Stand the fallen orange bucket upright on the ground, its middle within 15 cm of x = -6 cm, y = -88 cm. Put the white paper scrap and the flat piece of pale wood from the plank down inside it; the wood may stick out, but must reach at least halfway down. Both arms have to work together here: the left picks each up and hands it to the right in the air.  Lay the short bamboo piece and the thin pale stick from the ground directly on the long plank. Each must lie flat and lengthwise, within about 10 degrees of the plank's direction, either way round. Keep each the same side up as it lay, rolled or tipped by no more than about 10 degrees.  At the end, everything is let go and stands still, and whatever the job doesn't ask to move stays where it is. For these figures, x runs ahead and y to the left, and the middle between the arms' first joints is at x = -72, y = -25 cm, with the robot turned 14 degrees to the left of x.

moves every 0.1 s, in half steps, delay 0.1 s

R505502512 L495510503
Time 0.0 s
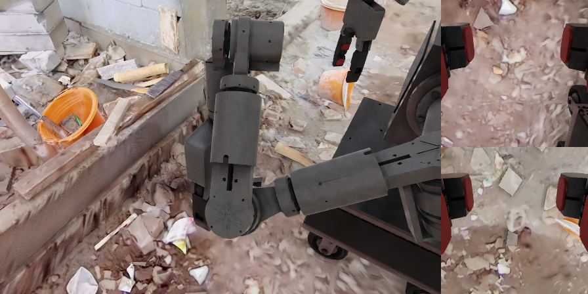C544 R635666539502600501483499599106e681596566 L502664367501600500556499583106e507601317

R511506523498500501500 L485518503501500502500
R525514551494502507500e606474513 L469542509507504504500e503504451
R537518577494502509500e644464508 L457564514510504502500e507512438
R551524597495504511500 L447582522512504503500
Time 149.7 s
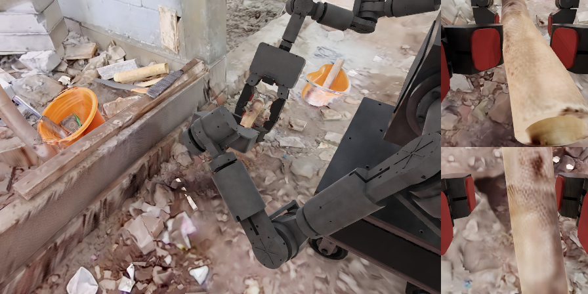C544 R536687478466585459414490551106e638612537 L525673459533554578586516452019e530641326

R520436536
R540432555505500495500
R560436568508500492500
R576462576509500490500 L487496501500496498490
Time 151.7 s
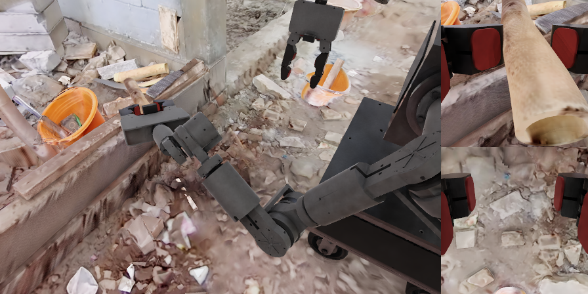C544 R584667522489597479412500548106e654593557 L431659458459539582591506542019e532641334

L409536503499476496490
L444542511499486498490
L475544517
L488538516
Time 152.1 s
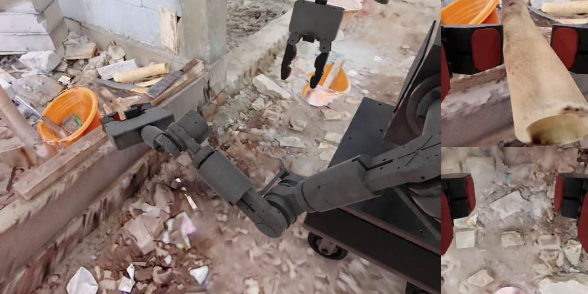C544 R584667522489597479412500548106e654593557 L418668460451541577585504552019e531638341

L493530511
L497512505
hold
hold
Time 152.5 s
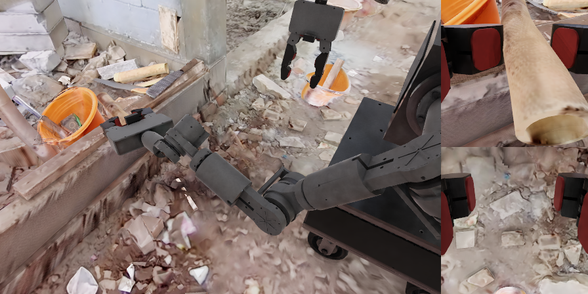C544 R584667522489597479412500548106e654593557 L417672461451541577585504552019e531637342

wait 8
L500502500
L500504502
L500504500
L500504500
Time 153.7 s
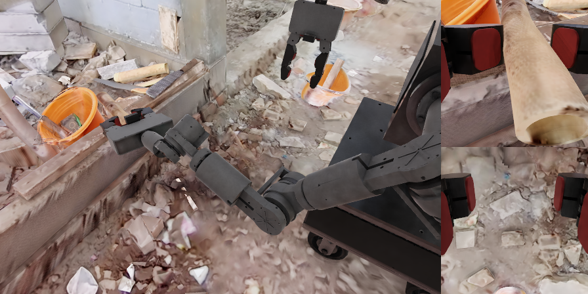C544 R584667522489597479412500548106e654593557 L417673461451541577585504552019e531637342

L500504500
L500504500
L500506500
L500504500
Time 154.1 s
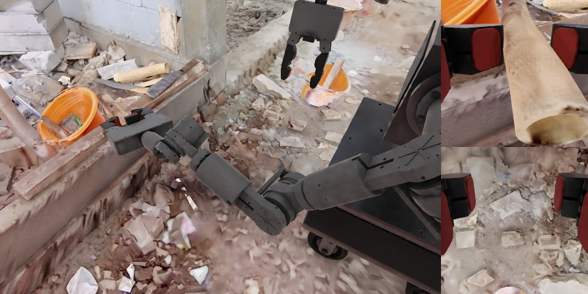C544 R584667522489597479412500548106e654593557 L417673461451541577585504552019e531637342

L500504500
L500506500
L500504500
L500504500
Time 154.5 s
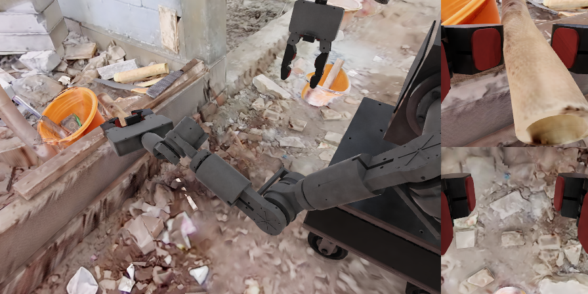C544 R584667522489597479412500548106e654593557 L417674461451541577585504552019e531638342

L500506500
L500506500
L500506500
L500500500
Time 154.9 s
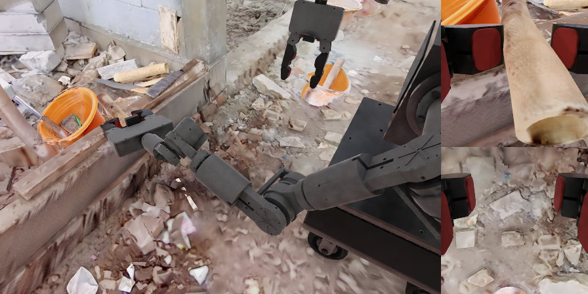C544 R584667522489597479412500548106e654593557 L417674462451540577585504552019e531638342

L500500500
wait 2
L503498497500500500540
L506496491500500500540
L505498495500500500540
